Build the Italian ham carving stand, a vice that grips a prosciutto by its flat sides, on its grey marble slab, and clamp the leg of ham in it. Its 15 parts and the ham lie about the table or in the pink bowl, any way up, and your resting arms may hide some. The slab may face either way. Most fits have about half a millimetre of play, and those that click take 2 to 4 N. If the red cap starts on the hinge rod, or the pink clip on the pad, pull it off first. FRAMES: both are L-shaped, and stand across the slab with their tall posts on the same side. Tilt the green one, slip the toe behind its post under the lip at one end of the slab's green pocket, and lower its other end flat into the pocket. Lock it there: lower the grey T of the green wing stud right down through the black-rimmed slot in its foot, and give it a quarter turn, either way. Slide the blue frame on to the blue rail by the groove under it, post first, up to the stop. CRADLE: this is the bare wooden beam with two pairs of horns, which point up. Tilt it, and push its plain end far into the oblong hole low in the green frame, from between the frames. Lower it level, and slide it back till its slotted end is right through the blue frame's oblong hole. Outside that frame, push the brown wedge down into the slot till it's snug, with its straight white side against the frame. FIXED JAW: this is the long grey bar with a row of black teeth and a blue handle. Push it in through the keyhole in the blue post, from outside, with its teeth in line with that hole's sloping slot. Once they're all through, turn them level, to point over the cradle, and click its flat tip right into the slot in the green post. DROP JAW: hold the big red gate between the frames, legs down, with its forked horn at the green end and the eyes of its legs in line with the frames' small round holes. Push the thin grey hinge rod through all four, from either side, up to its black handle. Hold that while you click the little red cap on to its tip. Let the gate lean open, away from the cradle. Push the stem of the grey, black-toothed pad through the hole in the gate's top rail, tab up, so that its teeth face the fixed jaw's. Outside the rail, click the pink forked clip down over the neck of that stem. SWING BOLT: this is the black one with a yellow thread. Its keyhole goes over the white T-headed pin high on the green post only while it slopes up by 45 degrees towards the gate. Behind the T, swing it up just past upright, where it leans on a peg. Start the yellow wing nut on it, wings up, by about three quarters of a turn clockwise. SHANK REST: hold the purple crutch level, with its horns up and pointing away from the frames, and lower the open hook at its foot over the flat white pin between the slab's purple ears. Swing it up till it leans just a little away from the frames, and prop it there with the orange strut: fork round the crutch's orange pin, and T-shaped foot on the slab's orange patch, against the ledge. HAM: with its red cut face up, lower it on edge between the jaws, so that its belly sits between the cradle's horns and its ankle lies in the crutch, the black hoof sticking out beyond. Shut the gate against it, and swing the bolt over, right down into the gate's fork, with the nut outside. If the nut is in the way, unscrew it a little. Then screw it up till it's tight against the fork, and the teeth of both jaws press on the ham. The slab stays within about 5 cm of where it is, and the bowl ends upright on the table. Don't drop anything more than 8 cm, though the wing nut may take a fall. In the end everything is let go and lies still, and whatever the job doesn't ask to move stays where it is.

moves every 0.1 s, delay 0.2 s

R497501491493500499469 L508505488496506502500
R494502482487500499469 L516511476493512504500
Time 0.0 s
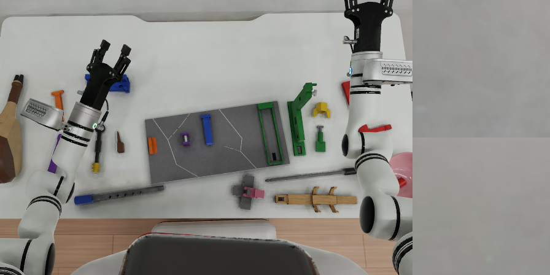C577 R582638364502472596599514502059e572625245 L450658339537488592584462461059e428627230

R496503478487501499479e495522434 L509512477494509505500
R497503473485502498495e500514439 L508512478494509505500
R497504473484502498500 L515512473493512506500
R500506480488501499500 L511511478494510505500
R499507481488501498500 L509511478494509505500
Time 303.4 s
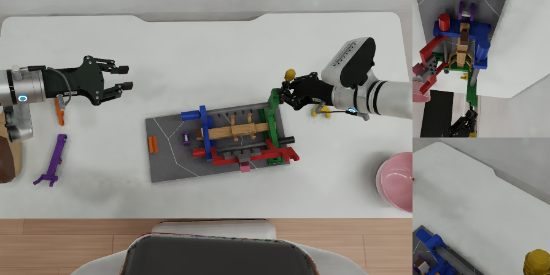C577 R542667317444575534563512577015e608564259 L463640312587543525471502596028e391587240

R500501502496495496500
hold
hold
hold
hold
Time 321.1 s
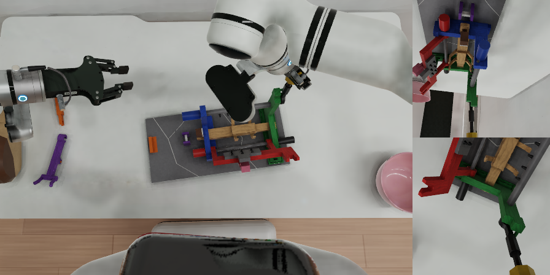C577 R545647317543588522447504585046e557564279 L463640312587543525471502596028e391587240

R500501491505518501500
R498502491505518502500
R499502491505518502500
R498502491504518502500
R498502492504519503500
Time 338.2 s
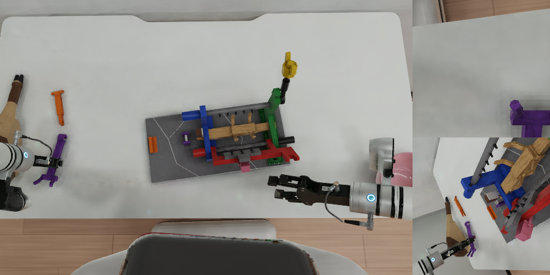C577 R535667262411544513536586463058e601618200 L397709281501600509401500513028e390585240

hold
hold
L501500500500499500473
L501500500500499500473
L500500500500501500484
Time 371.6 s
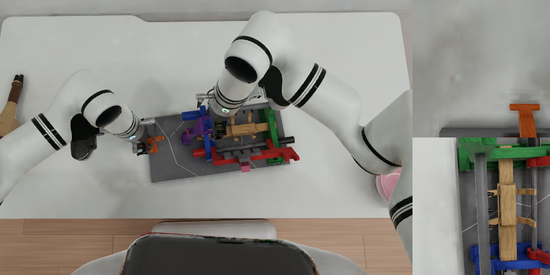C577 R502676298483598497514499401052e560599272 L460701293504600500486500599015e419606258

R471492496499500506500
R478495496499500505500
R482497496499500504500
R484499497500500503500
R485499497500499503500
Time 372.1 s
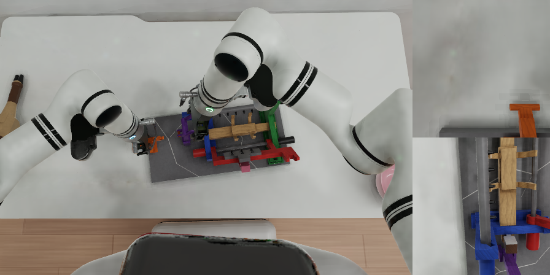C577 R491672297474597496514500401052e556599273 L460701293504600500486500599015e419606258

R488500497e498495502
R491500498499500502500e499494503
R493500498
R494501499
R492501498500500502500
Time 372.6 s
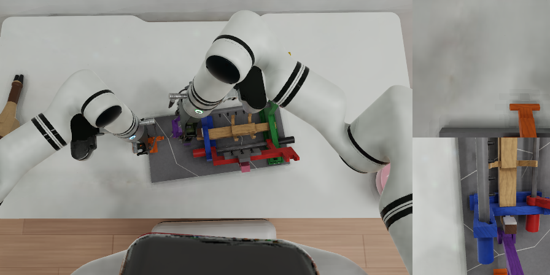C577 R485671296470595495514500401052e555598273 L460701293504600500486500599015e419606258

R492501498
R496501499
hold
hold
hold
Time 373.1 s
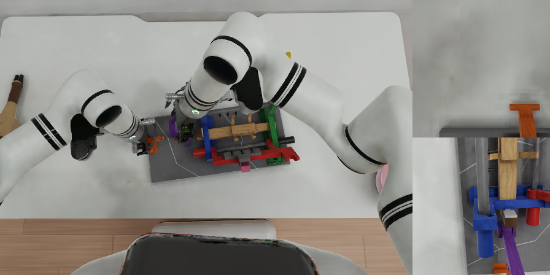C577 R483671296468595495514500401052e554598273 L460701293504600500486500599015e419606258

L505499501500500498490
L508498501
L510497501500500497490
L509497501
L508497501501500497490
L509497501
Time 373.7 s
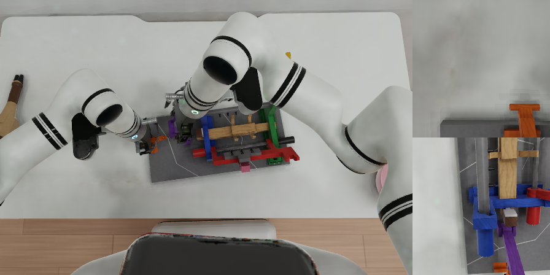C577 R482671296468595495514500401052e554598273 L463700293507600500486501599015e419606258

L508498501500500498490
L504499501
L502500501
hold
hold
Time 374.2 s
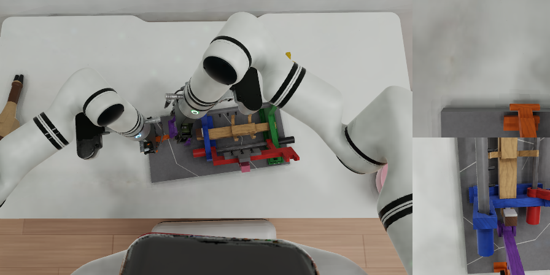C577 R482671296468595495514500401052e554598273 L466699294510600501487500599015e419606258

hold
L502498501500499498506
L504497501
L503497500500500498500
L503497500
L503496501
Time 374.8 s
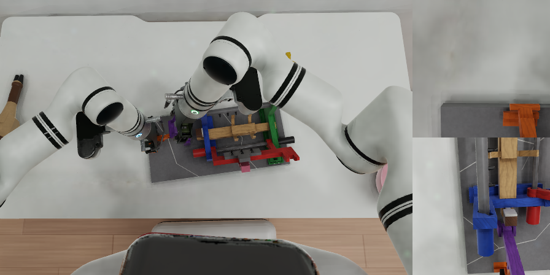C577 R482671296468595495514500401052e554598273 L468698294512599501487501599015e419606258

L504496501
L503497501
hold
hold
hold
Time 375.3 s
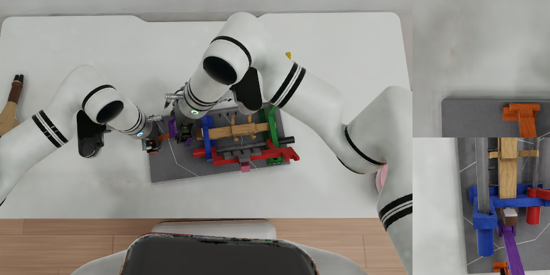C577 R482671296468595495514500401052e554598273 L468697294512599501487501599015e419606258

L503500500500500495500
L505501500501500491500
L501503500501499490500
L501503500501499490500
L502503500501498490500
L502503500501498490500
L502503500501499490500
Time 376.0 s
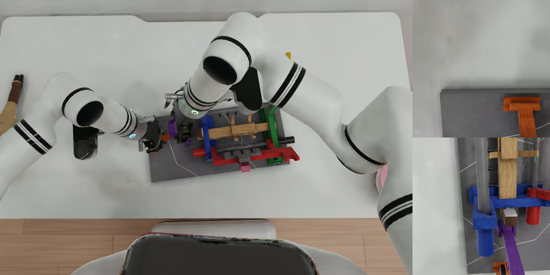C577 R482671296468595495514500401052e554598273 L471698294527596502488501599015e414607253

L502503500501499490500
L499504500500498496500
L496504500
L496503500
L497502499
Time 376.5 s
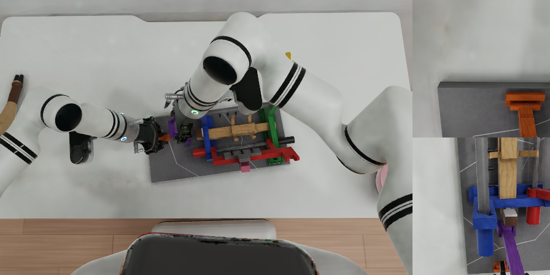C577 R482671296468595495514500401052e554598273 L472699294539592504486501599015e411610247

L497502499
L498502499
L498502499
L497502500
L498501500
hold
R498500499500500500506
R496500499
R494500499
R493501498
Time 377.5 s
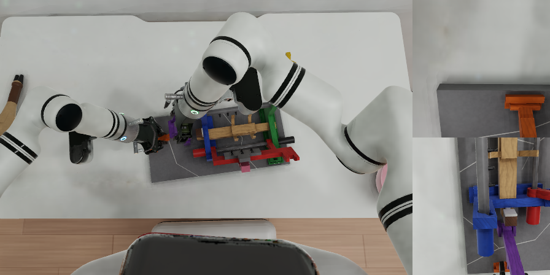C577 R482671296468595495514500401052e553598273 L471699294538592504487501599015e411610247

R493501498
R494500498
R496500499e498494503
R497500499e500494503
hold
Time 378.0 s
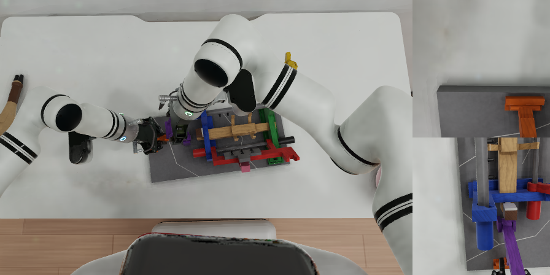C577 R480672295468595496514500401052e551597273 L471699294538592504487501599015e411610247

hold
hold
R499500500500500500514 L500500500500500499514
R499500500500500500507 L500500500500500499510
R498499499499500501505 L499500500500500500507
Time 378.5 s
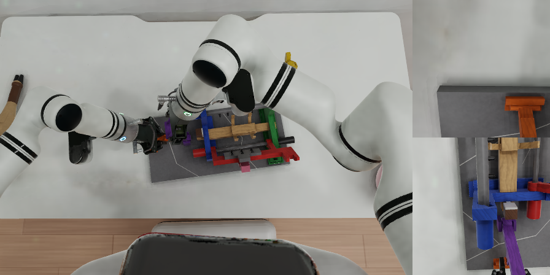C577 R480672295469595496514500401052e551596273 L471699294538592504487501599016e411610247

R497498499
R498498500
hold
hold
hold
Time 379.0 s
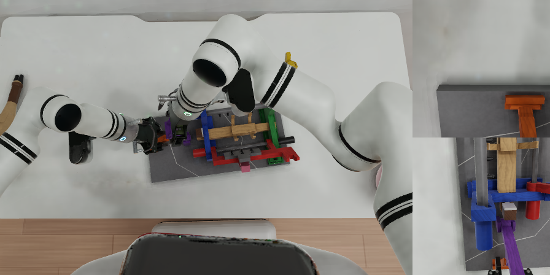C577 R480672295469595495514499401057e553596273 L471699294539592504487501599025e410609247

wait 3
R509479500502498502500 L487481499500498500500
R517459499504496505500 L473462498499495501500
R520467500506494508500 L463469500499490502500
R517486498507493509500 L461485499498488503500
R513495496506494508500 L465494497497488503500
R512496497507494508500 L466494500498487503500
R512496496508493509500 L465495500498486503500
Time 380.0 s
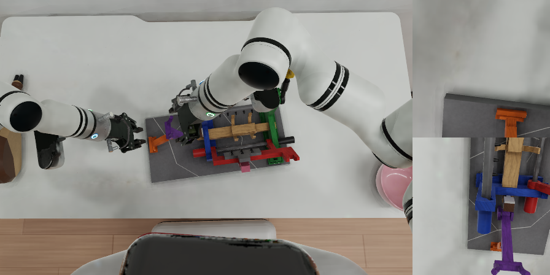C577 R485659293457590499524510403057e566597273 L457688294535593508473503596025e401603242

R511498496506495508500 L468497499498487502500
R511498497506495508500 L468497499499487502500
R511497496508494509500 L466496499499486502500
R511498496507495508500 L468496499499488502500
R511498496507496508500 L468496500499487502500
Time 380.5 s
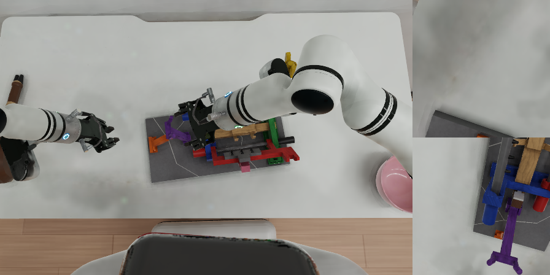C577 R489657291444583503534527410057e581604266 L440686294529595513450504587025e395599236

R511496495509495509500 L466496500499485501500
R510497495507496508500 L469497499499487501500
R510497495507496508500 L468497499499487501500
R510496495509495509500 L466496500500485501500
R511498495507497508500 L467496500500486502500
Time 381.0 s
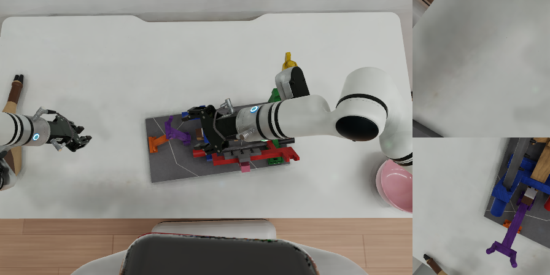C577 R493655288431572508538545419057e593610254 L424684294523596517432503573025e390596230

R511498495508498508500 L468497499500487501500
R511497494510496508500 L465496500500486501500
R510498494507497507500 L467497499500486501500
R510497495507498507500 L468497500501487501500e498500490
R510496495510498508500 L466497500501485500500
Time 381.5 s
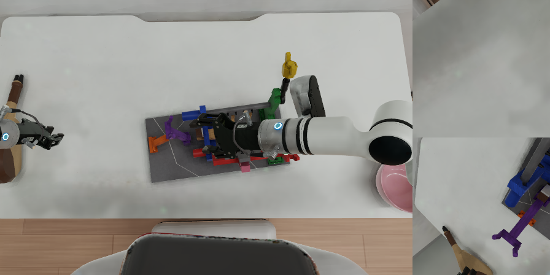C577 R497653285421559513537564433057e601614239 L408681294516596522416502554025e388593224

R510498495508498507500 L469498498500486500500
R510497494508498508500 L469498498500487500500
R510496495510498509500 L466496501501486500500
R509498495507500508500 L468497500501486500500
R509498494507500507500 L469496499502486500500
